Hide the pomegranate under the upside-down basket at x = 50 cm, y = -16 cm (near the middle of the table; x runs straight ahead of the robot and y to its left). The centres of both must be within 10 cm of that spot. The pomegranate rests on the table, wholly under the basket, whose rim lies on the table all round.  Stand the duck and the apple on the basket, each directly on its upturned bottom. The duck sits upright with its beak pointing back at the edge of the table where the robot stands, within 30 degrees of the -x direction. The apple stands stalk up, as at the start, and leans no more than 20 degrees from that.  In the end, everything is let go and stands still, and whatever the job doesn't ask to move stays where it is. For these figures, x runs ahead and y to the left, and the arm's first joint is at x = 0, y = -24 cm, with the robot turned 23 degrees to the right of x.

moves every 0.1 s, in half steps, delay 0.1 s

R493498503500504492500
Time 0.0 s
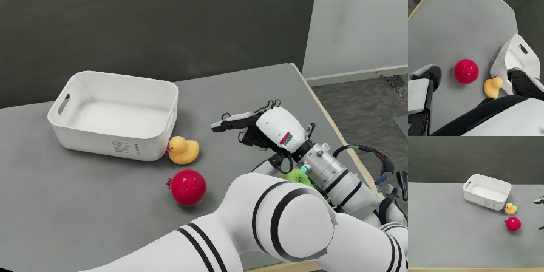C545 R509671409417555508471445578095e571643328

R486498507500508482500
R480498508497512475500
R475500509494514470500
R474508506491516467500
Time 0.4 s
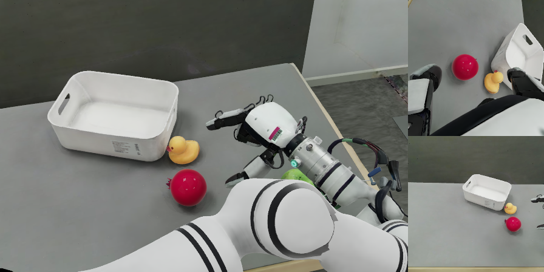C545 R505671411429569514468451581095e573639323

R475514509489516467500
R478524507487518468500
R480530506486518470500
R481536504486518472500
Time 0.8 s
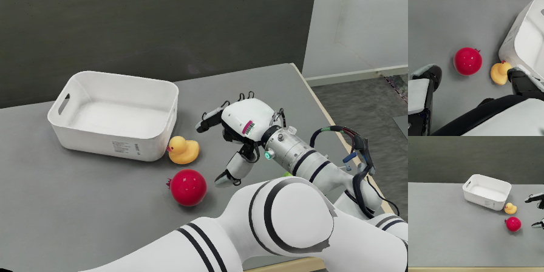C545 R501676413448584515469465589095e574637319

R483534502487516477500
R487526501487512483500
R491522502490510488500
R491520502492508490500
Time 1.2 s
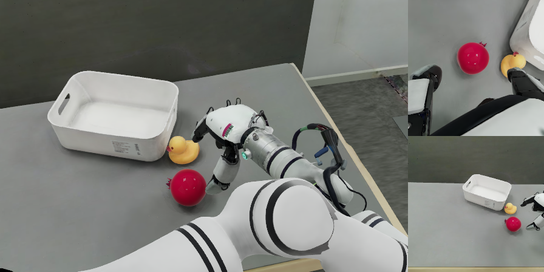C545 R499682413461591512474477594095e573640321

R491516502494506492500
R493514503495506493500
R494512501495506493500
R494512501495506493500
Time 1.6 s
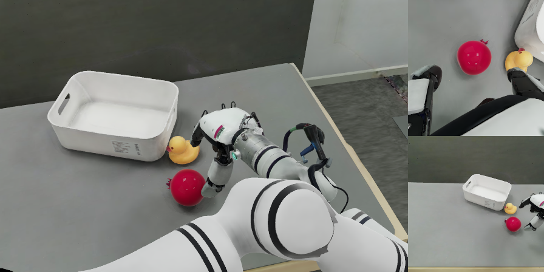C545 R497685414466594509477482596095e571643324

R496512501495504493500
R498506502
R498502500
hold
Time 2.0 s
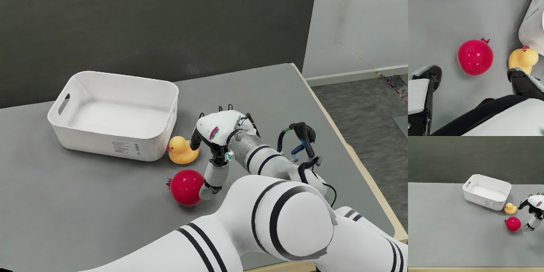C545 R497687414469595508479485597095e570644325

hold
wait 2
R496512501
R491526502
R487540503
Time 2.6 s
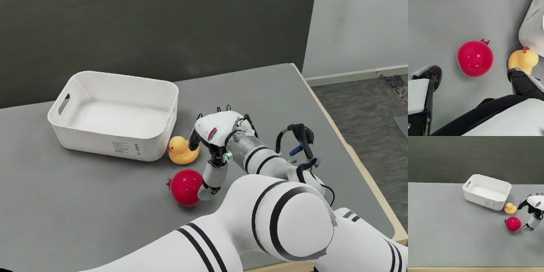C545 R496689414470595508478485596095e568647325

R485546505
R483550504
R483554504
R487546503
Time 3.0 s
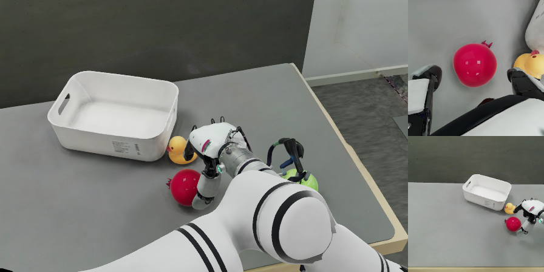C545 R492698415470595508478485596095e563652324

R489536502
R493518503500500502460
R498506502500500502460
R500500500500500500470
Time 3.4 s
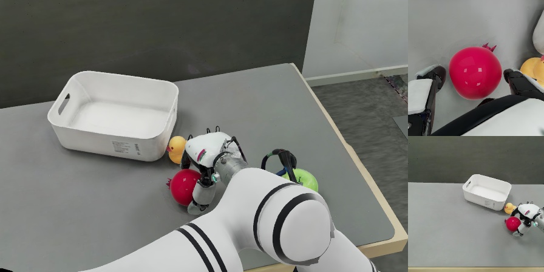C545 R491703415469595508478485596075e559655323

R500500500500500500483
R500500500500500500483
R500500500500500500483
R500482500
R500464500
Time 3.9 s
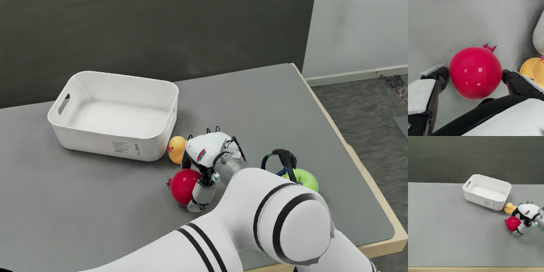C545 R491702415469595508479485597075e560654324

R500444502
R502438500
R502460500
R500488498
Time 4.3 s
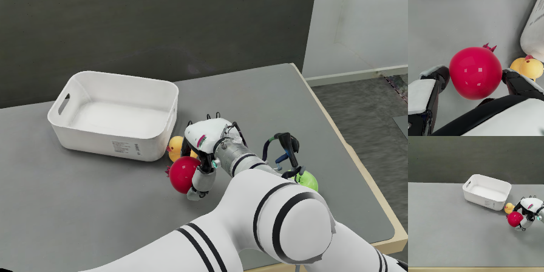C545 R491691416469595508478484596075e564651326

hold
hold
hold
R485494501500502500490
R469490503500504500490
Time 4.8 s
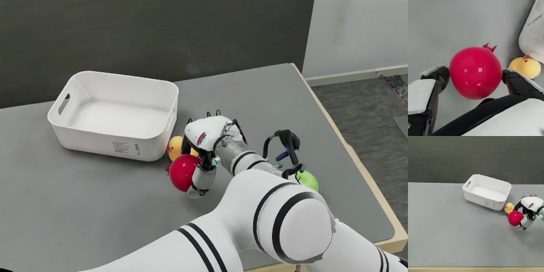C545 R490692415469595508479485597075e562653328

R449486507500506500490
R441488507500508500490
R435490508500510502490
R433494507500510502490
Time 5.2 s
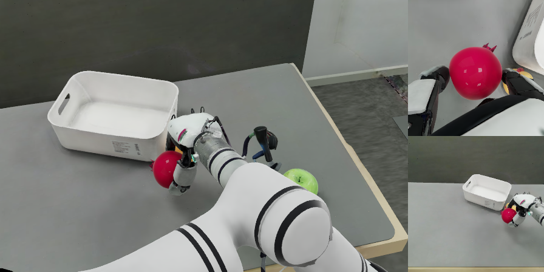C545 R479690417470595509485485598075e551661330

R430500509500510500490
R432506509500510500490
R432508509500508500490
R434510510500508500490
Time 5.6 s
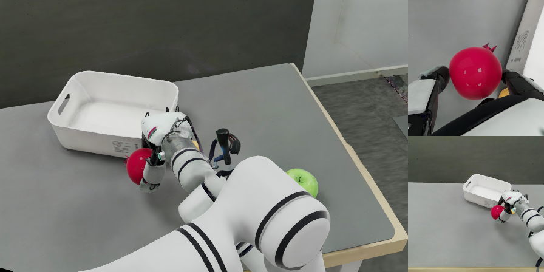C545 R466690418470595511491485598075e532668331

R434514512500510500490
R436516512500510500490
R438518511500508498490
R447518509500506498490
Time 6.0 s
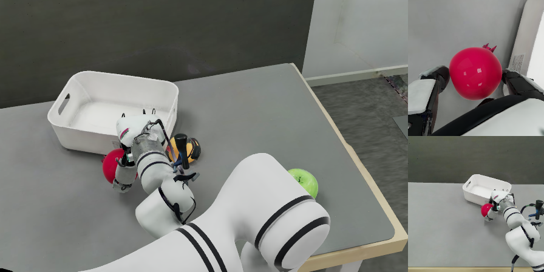C545 R453693421471595513498485599075e515670329

R461516508
R476520505500502500490
R485522505
R491524502500502498490
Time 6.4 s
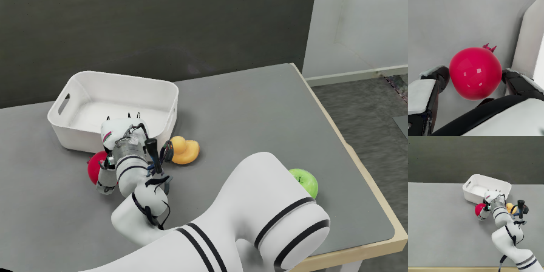C545 R446697421471595514500486599075e507669328

R493518503
R493514503
R495510503
R498510502
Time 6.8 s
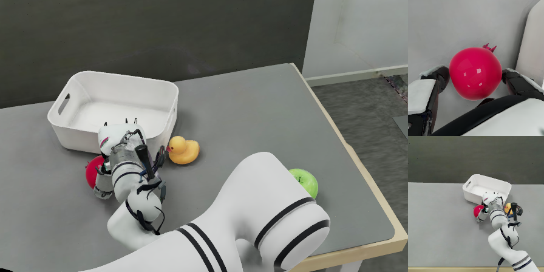C545 R445700421471595514500485599075e506669327

R500512502
R500516502
R502514500
R502506500500502500525
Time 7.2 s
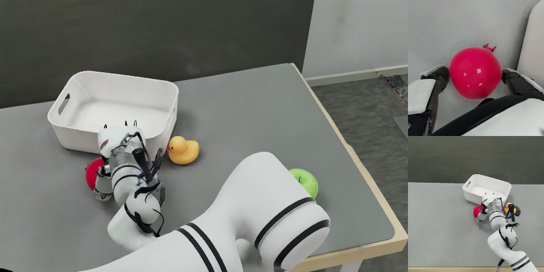C545 R445703422471595514500485599075e505669327

R502502500500502500525
R500502500500500498518
R500502500500500498511
R500502500500500500507
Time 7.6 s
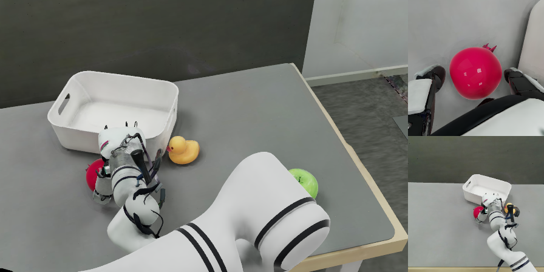C545 R445703422472595515501485599087e505669326

R500500500500500500506
R500500500500500500505
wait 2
R509474496
R516448491
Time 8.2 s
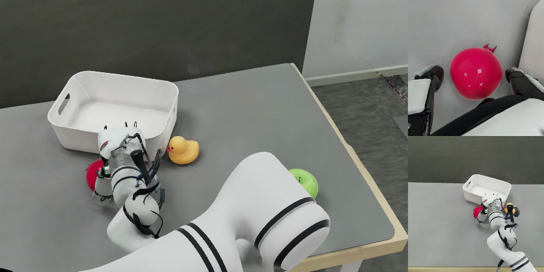C545 R446702421473595514501485599090e505669327

R519418488
R524404485
R505416507502500498489
R485434529504498491489
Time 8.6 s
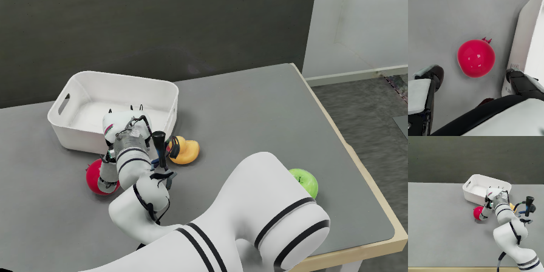C545 R450685421474595516501484599090e504668330

R476460536503498486472
R475476537503498486476
R477488540504498482473
R481488541506498483483
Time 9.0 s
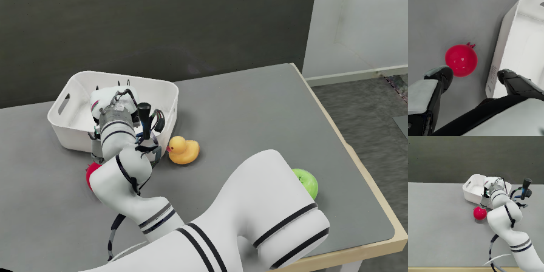C545 R446679429484597518497482598059e498665339

R482490535505498487491
R489496520504498493500
R492500517504498493500
R492502519502498492500
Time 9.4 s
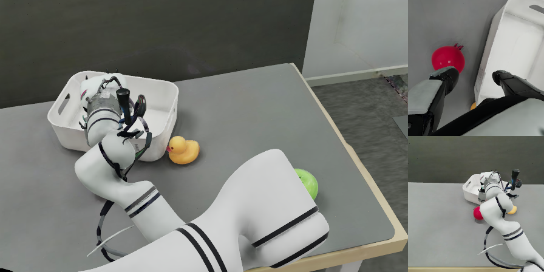C545 R443679434491598520495479598051e494663345

R491500521504500493500
R494500517503500495500
R495502515501498494500
R493500515501498494500
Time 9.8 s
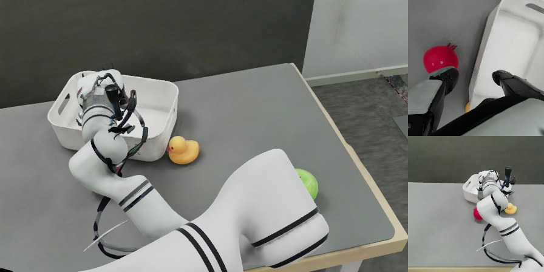C545 R442679437495598521494478597051e493661347

R495500515503498495500
R495500511
R496498507
R497498503
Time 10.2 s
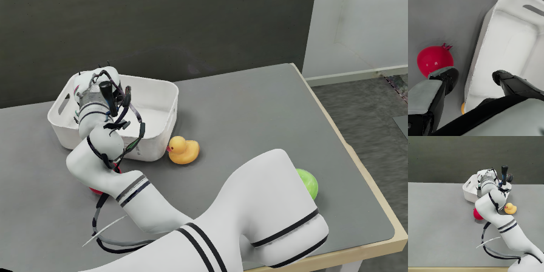C545 R441679439498597522492477597051e492660349

hold
hold
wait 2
R499510504
R499524506
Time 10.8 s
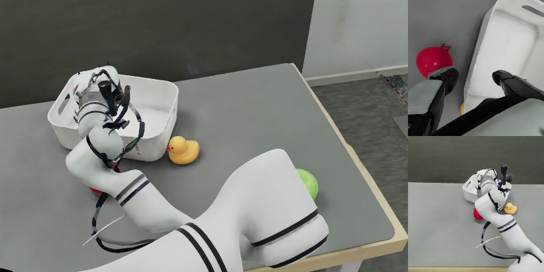C545 R441679440497597523492477597051e492660349

R500540508500500498494
R502548509498500498494
R504552511498500498489
R504554511500500498491
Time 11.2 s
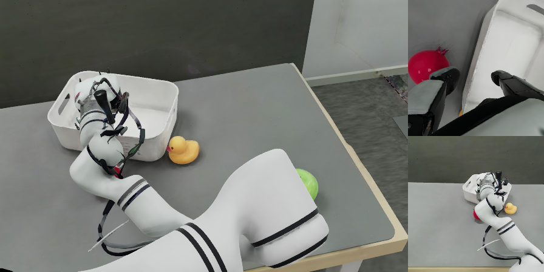C545 R440686441497597523492477597045e493661348

R504548509501500496490
R505538507499500496494
R503518505500500498465
R502506502500500500468
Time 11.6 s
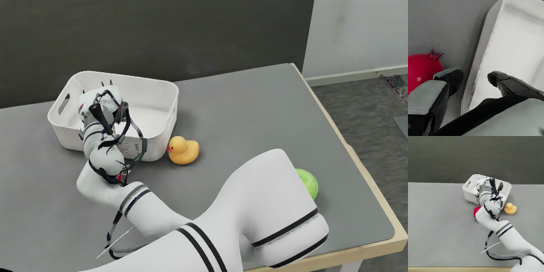C545 R440695443498597523492477597022e494661348

R500500502500500500481
R502502500
hold
hold
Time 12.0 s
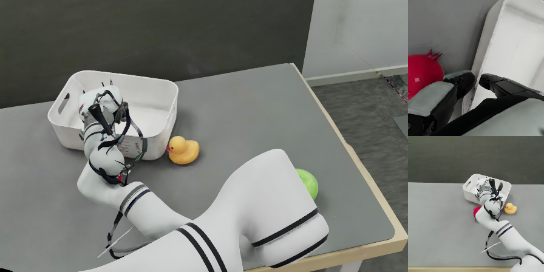C545 R440695443498597523492477597003e494661348

hold
R502488500
R502474500
R498452502
R493436503
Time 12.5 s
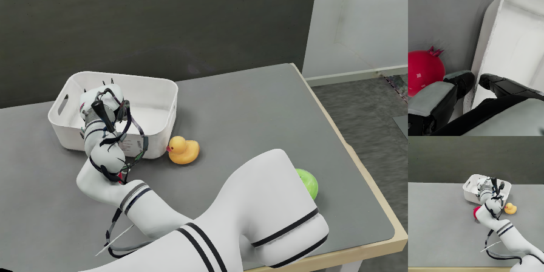C545 R442692443500598522492478597002e493661349

R491430502
R493432503
R493456503
R493480503
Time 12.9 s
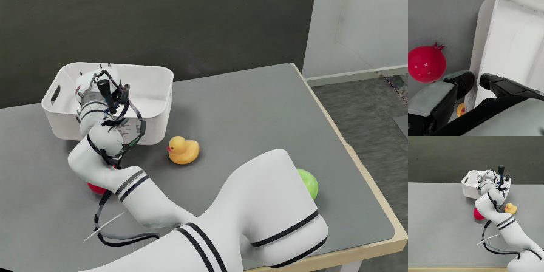C545 R441681443499597522492478597002e491659351

R496494499
R498494502
R498494502
R498492502
R498494502
R498496502
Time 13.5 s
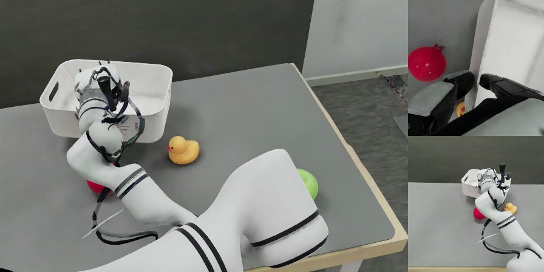C545 R441681443498597522492478597002e490658351

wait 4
R502480492493506505500
R505460487486512509500
R504438482480518516500
R505432479476520517500
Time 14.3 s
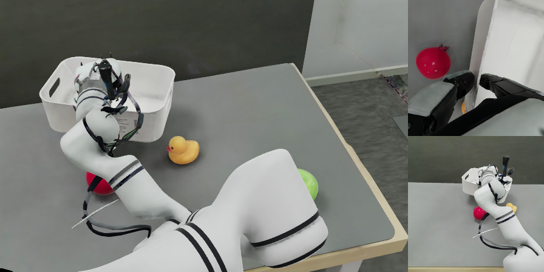C545 R442673441494599515500485599002e485654353

R506432475471520518500
R506434475471520520500
R505436477471520520500
R503440476471520520500
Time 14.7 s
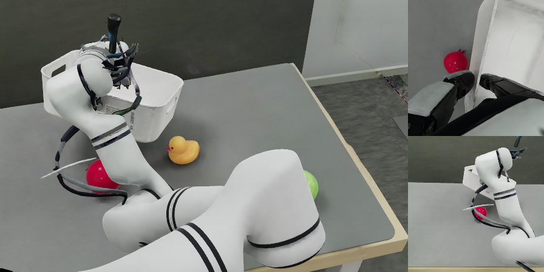C545 R443659437482598497515506599002e476642359

R501442476469518520500
R501444476469518520500
R501444478469518522500
R503448478469516520500
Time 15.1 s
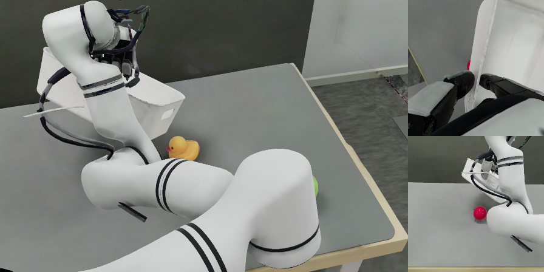C545 R443647432466592480526529592002e472626366

R503452478469516520500
R501452478469516520500
R500458480467514519500
R498462481467514519500
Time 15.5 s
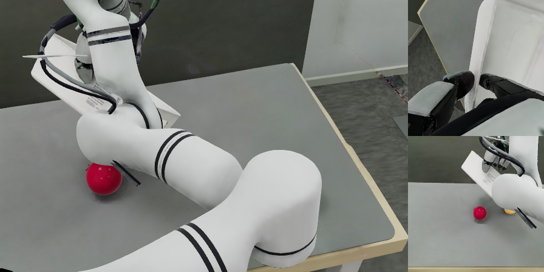C545 R443637429451581467530551580002e473612371

R496472481469512522500
R496476483469512522500
R495484485467512521500
R495488485469512522500
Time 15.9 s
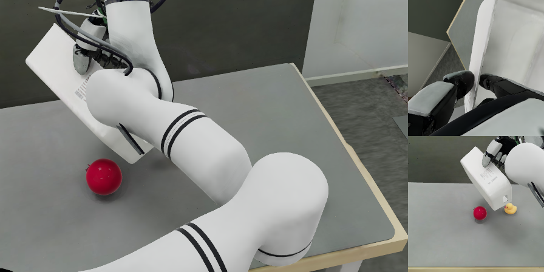C545 R443632426436564457528571564002e477603376

R493498484468512524500
R493500484468512524500
R493504486470510524500
R490506488470510526500
